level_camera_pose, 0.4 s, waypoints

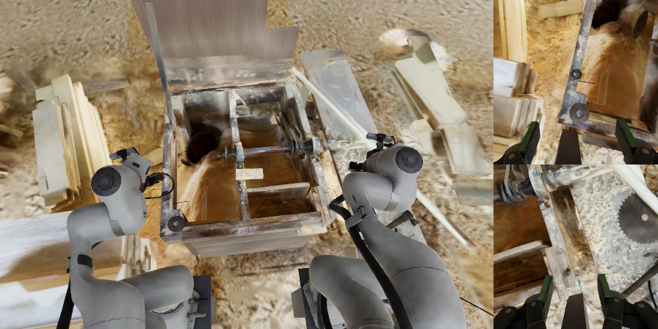R 422 915 482, 5 91 40, 99 1 -16, 57. L -369 886 411, -12 91 40, 93 -4 37, 90. Camera 1230, -1 87 49, 100 1 0
R606729371505591540599501484057 L408721353488591540593496537090

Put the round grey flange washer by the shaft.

R633750379516594531590499456058 L409734352479594527568494573090
